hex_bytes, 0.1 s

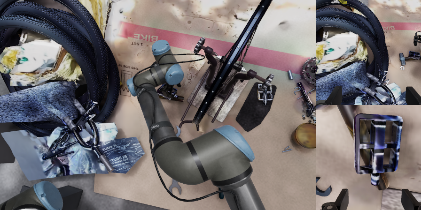R -44 1115 311, 14 93 -34, 53 22 82, 73. L -557 466 144, 14 87 47, 96 -1 -26, 87. Camera 1217, -12 97 21, 99 12 0

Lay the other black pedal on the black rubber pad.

80080080080080080030F800800800800800800012
